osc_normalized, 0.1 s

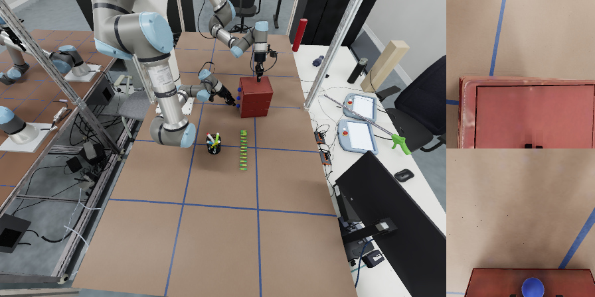R 437 -59 72, 63 10 -77, -15 99 0, 44. L 596 -12 232, 6 -42 -90, 14 -89 43, 8. Camera 431 -1133 1009, -4 58 -82, 100 6 0

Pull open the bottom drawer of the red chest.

[0.025, 0.006, -0.027, 0.000, 0.000, 0.000, 0.00, 0.000, 0.000, 0.000, 0.000, 0.000, 0.000, 0.83]
